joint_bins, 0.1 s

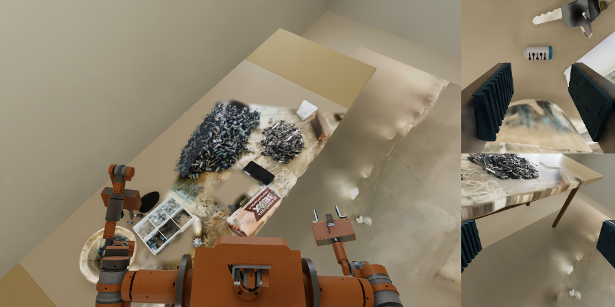R joints 68 -69 -84 -119 12 29 -9, 382 -390 117, 93 1 -36, 12 -95 29, 88. L joints -109 -69 94 -99 -25 136 -3, 349 551 68, -35 3 -94, -8 -100 0, 41. Camera -88 39 1325, 54 2 -84, 3 -100 0

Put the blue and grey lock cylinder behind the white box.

128 128 128 128 128 128 128 255 125 128 128 128 127 130 128 119
